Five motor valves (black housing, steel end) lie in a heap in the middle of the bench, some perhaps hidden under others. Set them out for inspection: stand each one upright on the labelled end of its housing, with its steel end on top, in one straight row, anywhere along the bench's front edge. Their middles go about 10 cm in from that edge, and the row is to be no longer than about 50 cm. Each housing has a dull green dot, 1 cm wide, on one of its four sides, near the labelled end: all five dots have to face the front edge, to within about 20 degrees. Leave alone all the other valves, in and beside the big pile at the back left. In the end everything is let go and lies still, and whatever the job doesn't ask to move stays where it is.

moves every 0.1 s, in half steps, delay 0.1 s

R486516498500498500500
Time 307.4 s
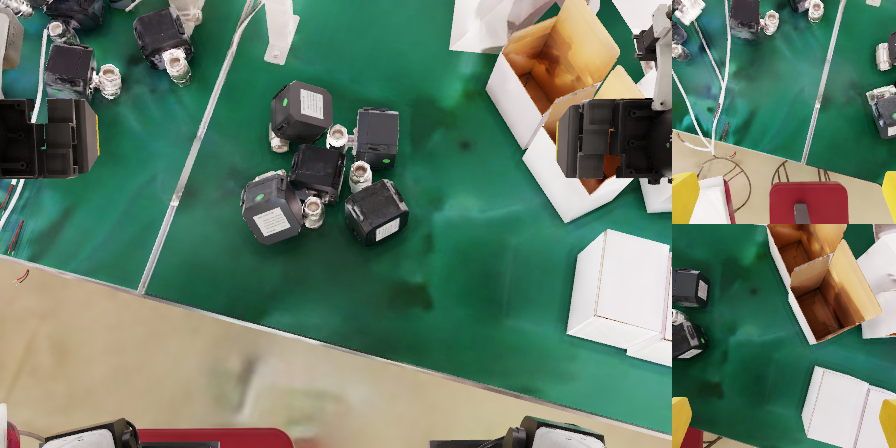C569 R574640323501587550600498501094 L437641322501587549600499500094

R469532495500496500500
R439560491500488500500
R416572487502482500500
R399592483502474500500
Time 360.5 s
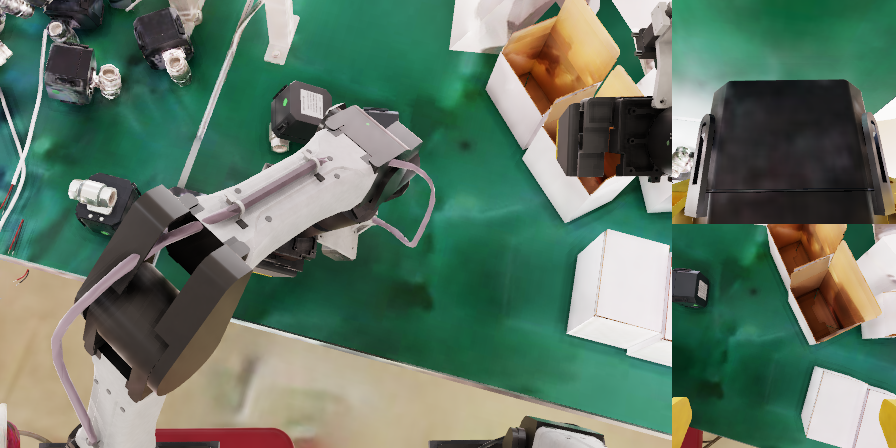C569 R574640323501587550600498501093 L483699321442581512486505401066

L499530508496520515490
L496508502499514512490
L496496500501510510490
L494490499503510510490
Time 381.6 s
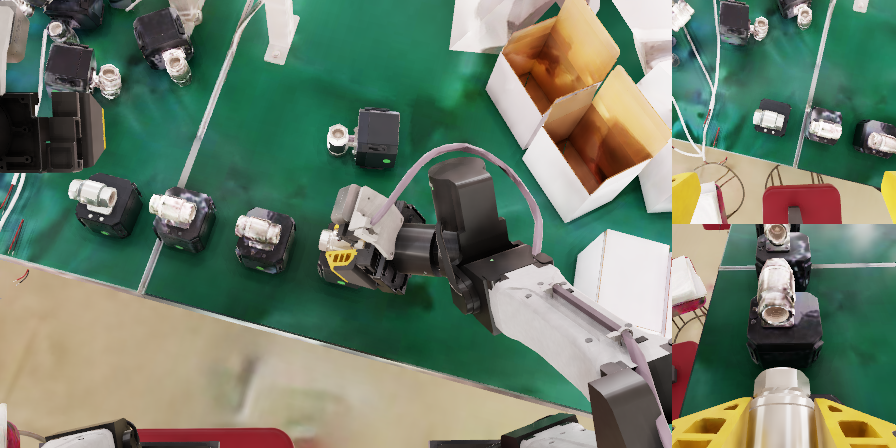C569 R506696317419553525529499596029 L439640323504587550600496498093

R497502488494496503490 L489504493499496506500
R499504492 L494502497
R500502496 L498500498
hold
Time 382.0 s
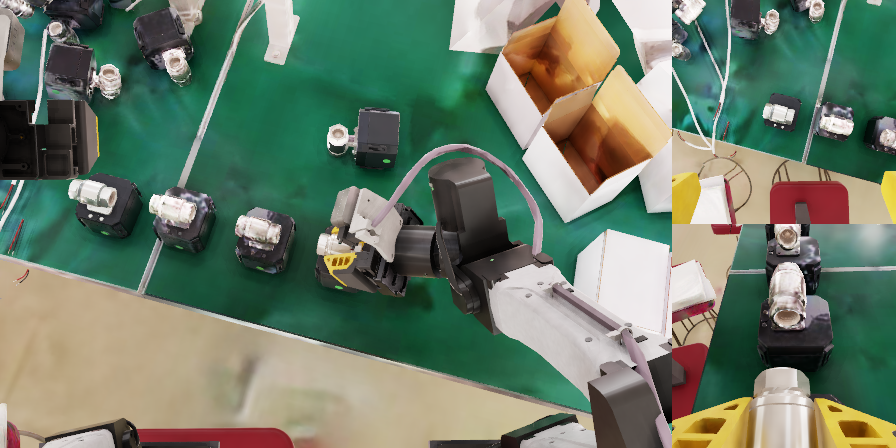C569 R506696316417552522527501596029 L437641322500587549600500500093

hold
hold
R498514502502500500490 L519520510498508496500
R496526504 L534540520495514494500
R496528502 L560568535491532491500
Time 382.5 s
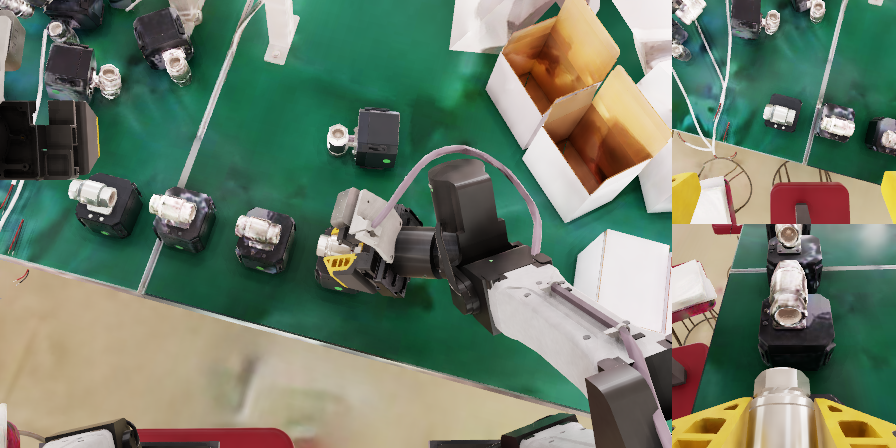C569 R506697316417552522526501596029 L437642323500587549600500500093

R498524500 L586584549490550485500
R498510502 L609600558492576479500
R500508502 L624610560493594473500
R500508502 L633608557500610466500
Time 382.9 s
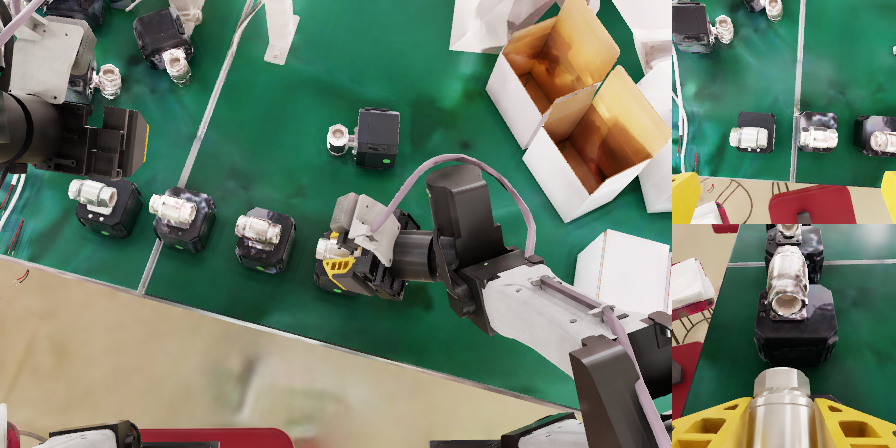C569 R506700316417551522526501597029 L447656331516588544597495476093

R500508502 L639602555507620459500
R500508502 L643588558521624451500
R502508502 L646578562532624444500
R502508502500502498534 L646574560541616437500
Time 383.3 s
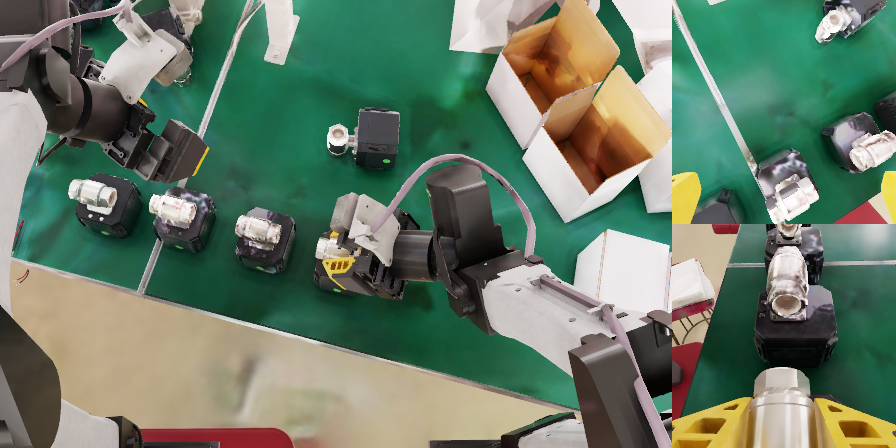C569 R505700316417551522526501597029 L464675342551582526568480429093

R502510502500502496534 L646568564548608430500
R502508500500502496521 L644560566552592428500
R502506500 L640560567552578426500
R514490498502502500500 L625550556543558435500
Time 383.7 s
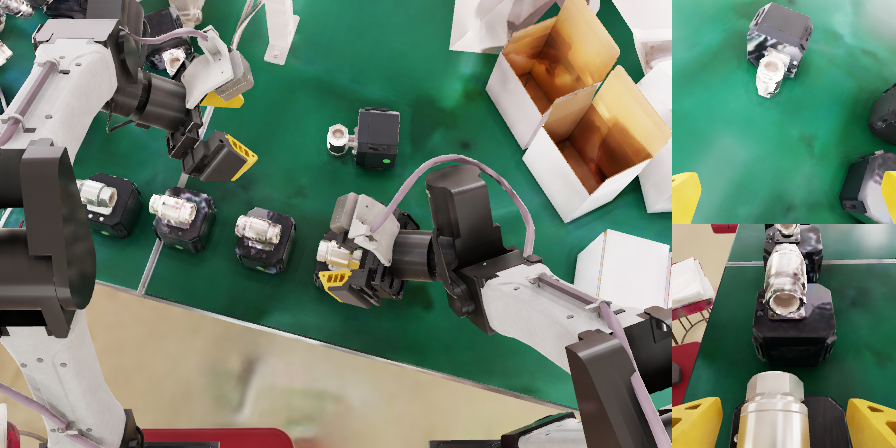C569 R506700316417551522526501596061 L483693352580560503518481403093

R524474497 L610540550536544444500
R540452497508500503500 L585522537527528457500
R551430502517500506500 L568512531520518466500
R566418499519500506500 L540492518511510477500
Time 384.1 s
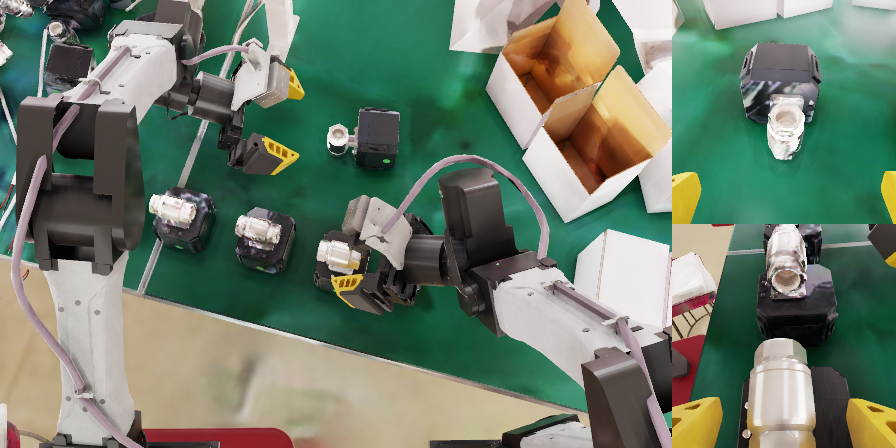C569 R511700314419554522529505596062 L497703360590542493494496400093

R578412491517500504500 L523480511506506483500
R599394499518518498533 L517480506502504486500
R613378505521534494533 L516486502501504488500
R628372510517554486515 L516490502499504488500
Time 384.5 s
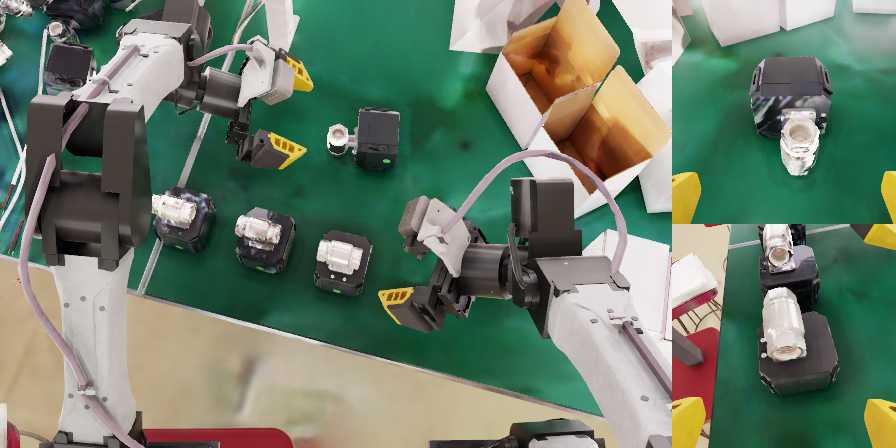C569 R527691309422557527539511591086 L499702362592539493492501400093

R634376513508568481500 L514490502499504490500
R642384514497584476500 L514490502499502490500
R648390509489598477500 L514494500499502490500
R654398507480610480500 L514498498497502490500
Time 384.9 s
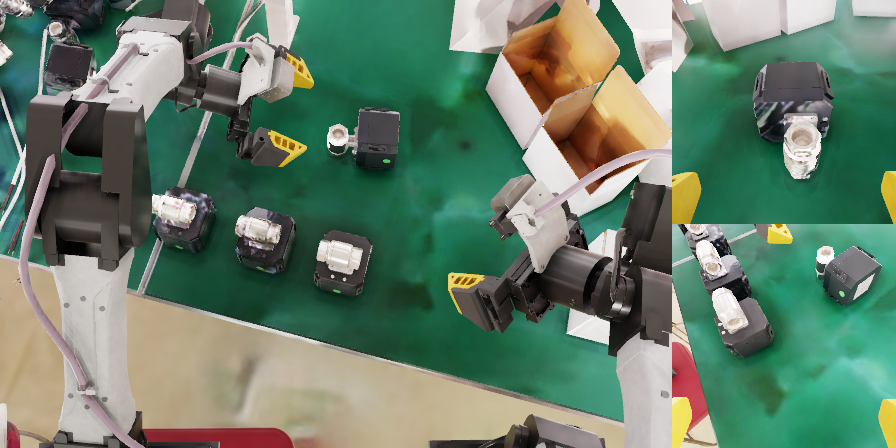C569 R549674309444564552572507569093 L499701362592538493492502400093

R657404502472618483500 L512502499497502494500
R661406498470620487500 L510504499
R666404493471622489500 L506502499
R668408489473616491500
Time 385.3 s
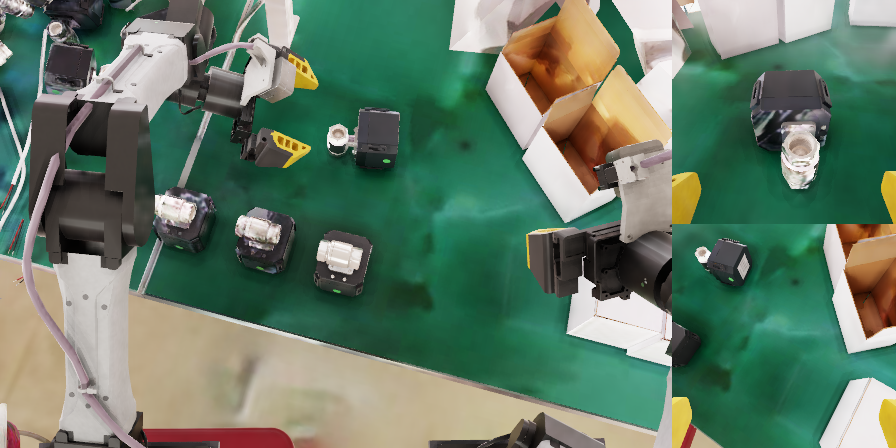C569 R572658309484576562598505519093 L500701362593535492491501400093

R665406485477610491500
R649416483483590492500
R629422483487572491500
R597442485491550493500
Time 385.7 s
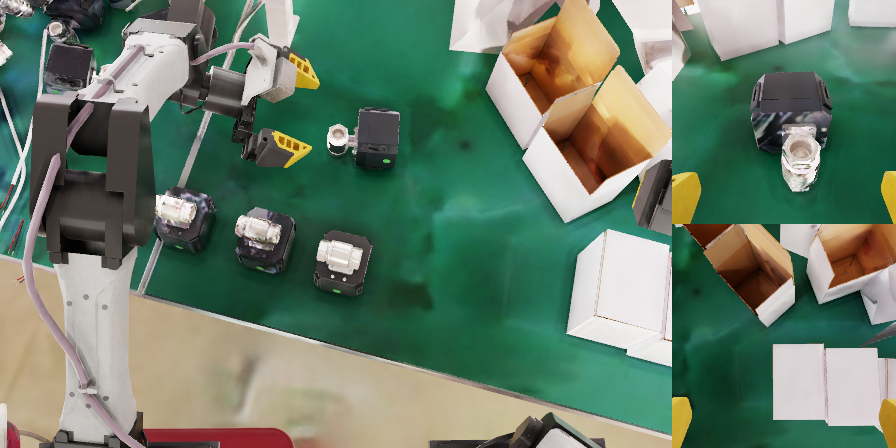C569 R596647309514586549595502468093 L501701362594534492491502400093

R571454488495534493500
R541468489499520494500
R523472491503512494500
R511476491504508496500
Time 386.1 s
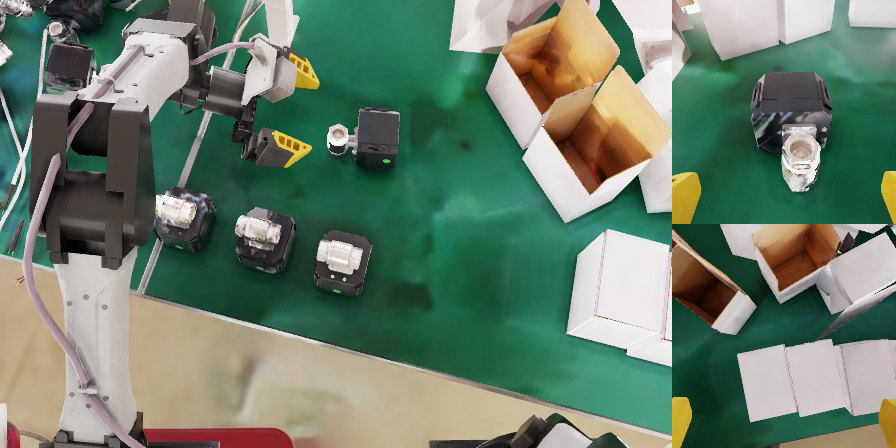C569 R606643308522588542589499454093 L501701362594534492491501400093

R509478491504508496500
R509478493504508496500
R507480493504506496500
R506484495504506496500
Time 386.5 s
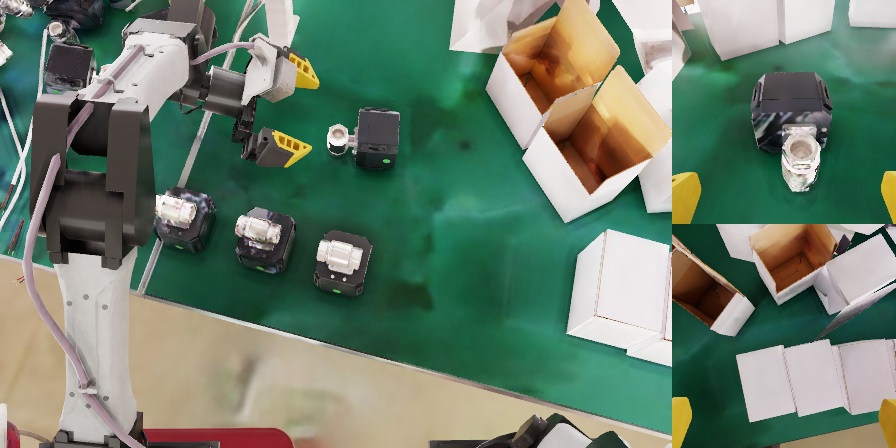C569 R607641308523588542588499453093 L501701362594534492491501400093

R504490496
R502494496
R500494498
R500496498
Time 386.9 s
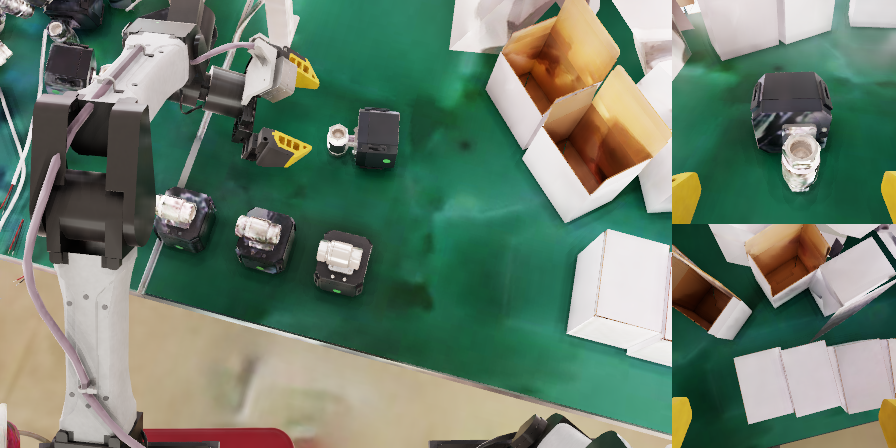C569 R608640308525587542587499451093 L501701362594534492491501400093

R498496498
R498496498
R498496498
R498496500
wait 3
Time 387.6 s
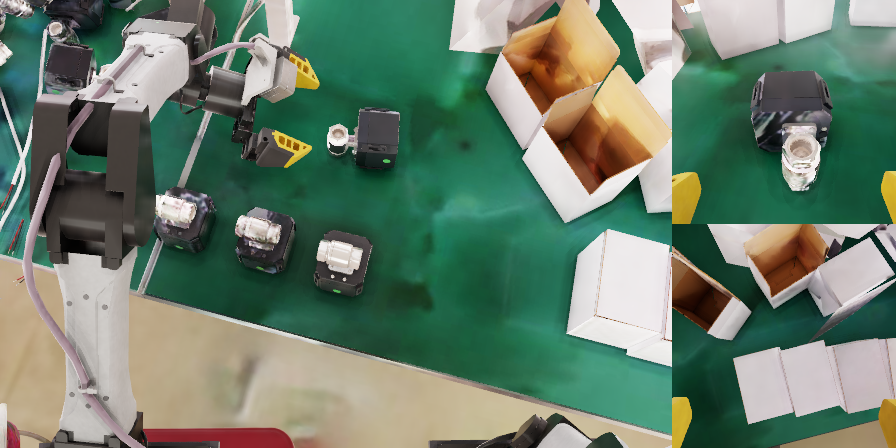C569 R608640307526587542587498451093 L501701362593535492491501400093

L514504498
L528510495
L557522484496500498500
L579532471488500497500
L581524467480498500500
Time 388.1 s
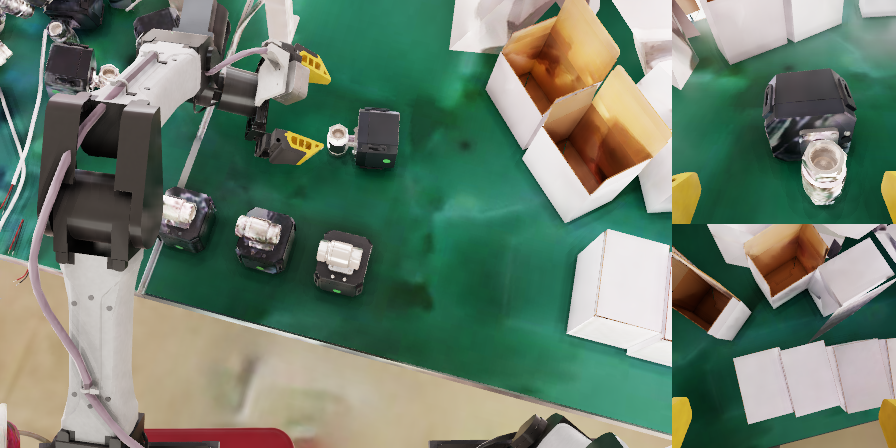C569 R608640307526587542587498451093 L506704364594534495490511401093

L571512470476496503500
L550506478478494502500
L534504484482494502500
L521502486484496504500
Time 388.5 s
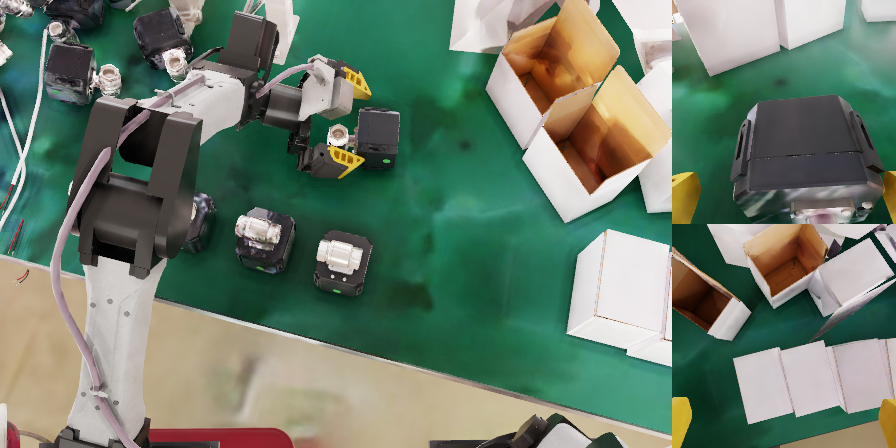C569 R608640307526587543587498451093 L519708362594533493490508401093

L517504486488496503500
L509502487492498503494
L504504485492498503494
L500504486492498503489
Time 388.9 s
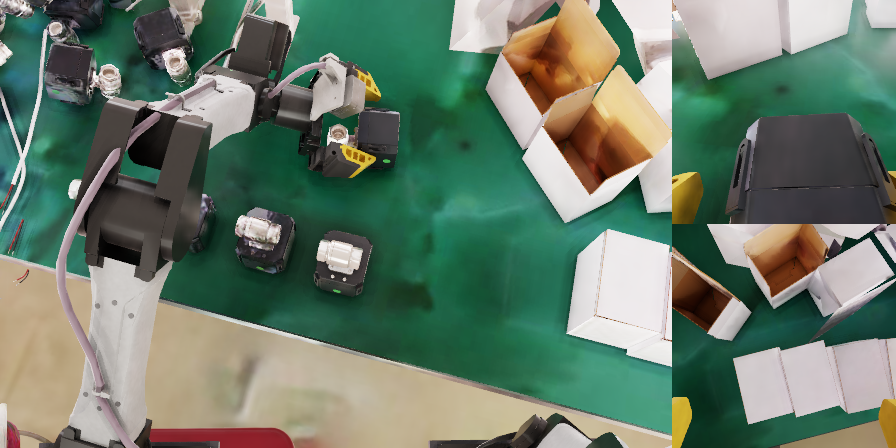C569 R608640307526587543587498451093 L522708362594533493491505401089

L498504486494498503492
L498502486496500502489
L499502488496500502493
L499496492498500500474
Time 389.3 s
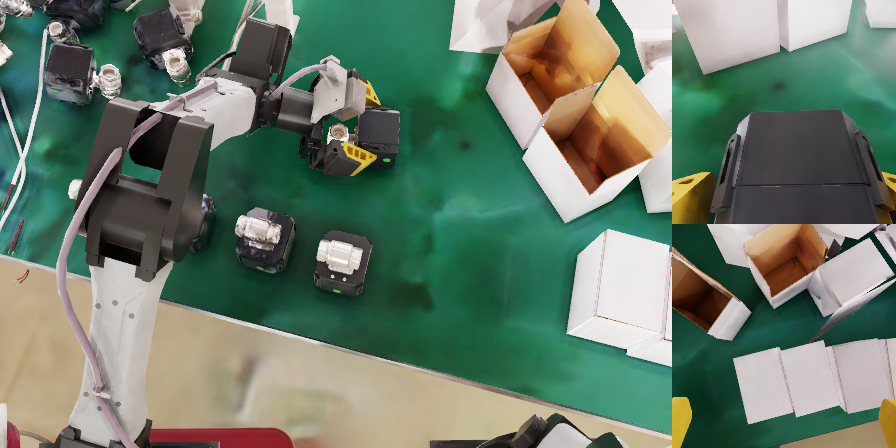C569 R608640307526587543587498451093 L522709361594533493492502400075

L499494494500500500477
L500492496500500500484
L500492498500500500484
L499464506506500499484
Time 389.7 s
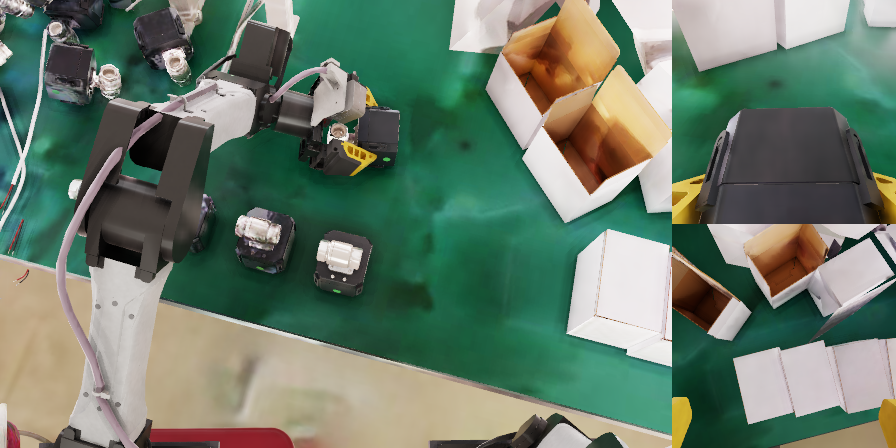C569 R608640307526587543587498451093 L522710360594534493492501400066

L497434512510500497490
L498412514512500497490
L502392516513502494490
L509366507512502501490
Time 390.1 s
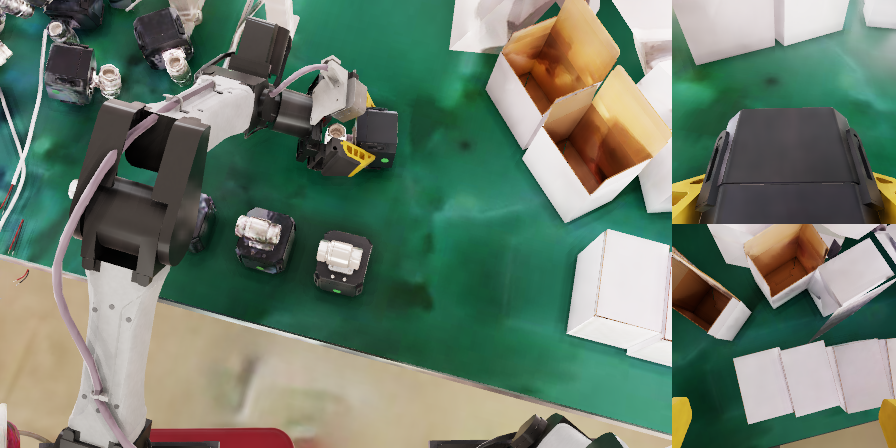C569 R608640307526587543587498451093 L521708359592537492493496400066

L514346502511504509490
L526340481511506523490
L536344466514508533490
L542368445516510549490
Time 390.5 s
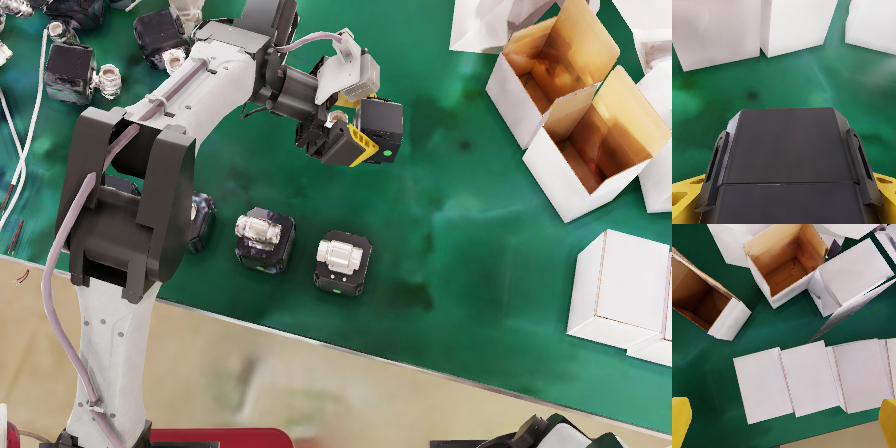C569 R608640307526587543587498451093 L522693353586550487494483402066

L543392435513510561490
L540430427516512575490
L538462427517512583490
L538494427530512585490
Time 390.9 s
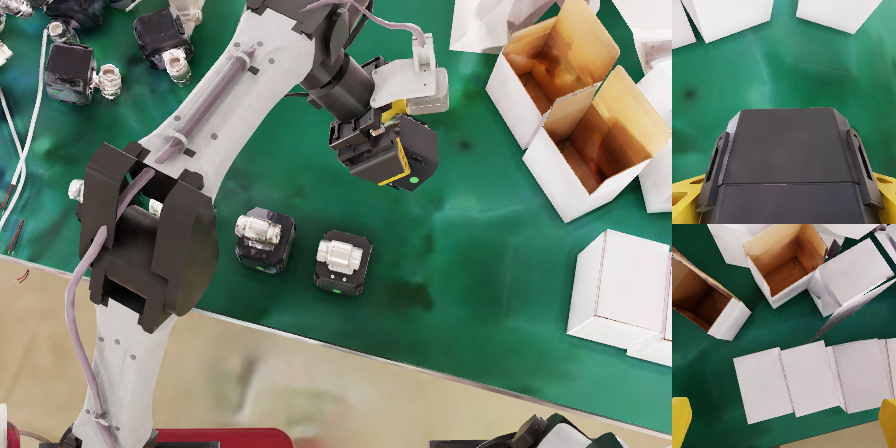C569 R608640307526587543587498451093 L529677336559577477491478403066

L538530429540510584490
L528574426546510587490
L520594425550512589490
L509614441548512585490
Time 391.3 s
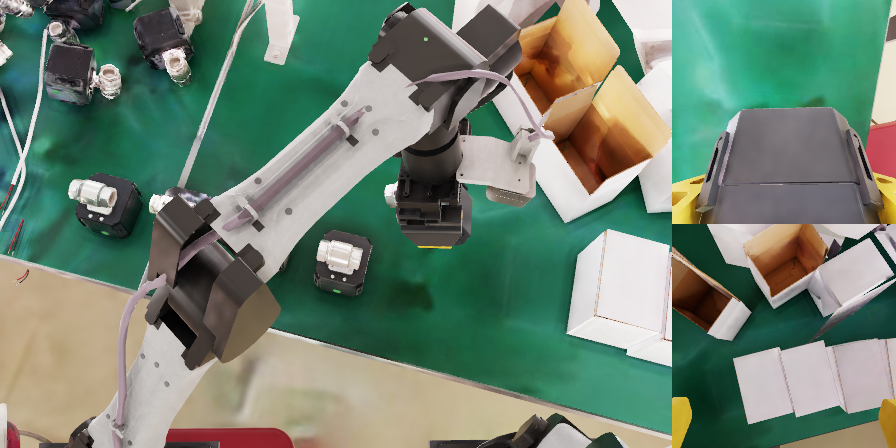C569 R608640307526587543587498451093 L537678317519597488483491402066

L501626460547510579490
L494624497535506562490
L490612521528502549490
L487586532518498532490
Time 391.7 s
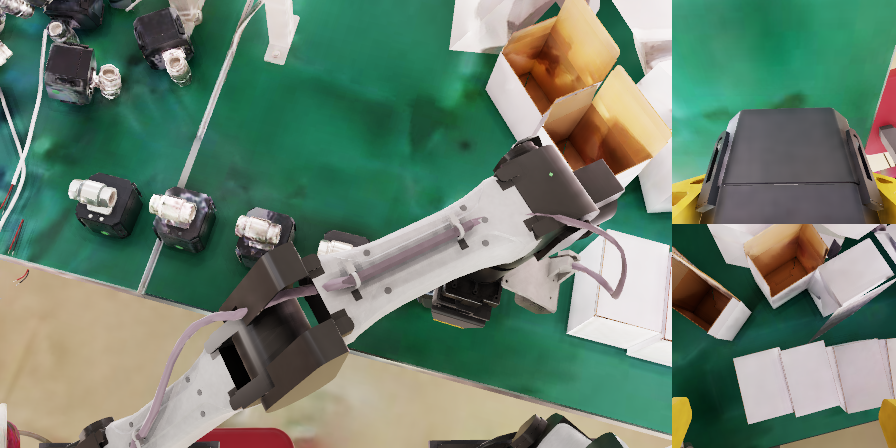C569 R608640307526587543587498451093 L541696304483598505473500404066

L487566532513496523490
L493536527509496511490
L497522525507498505490
L498516522507498505490
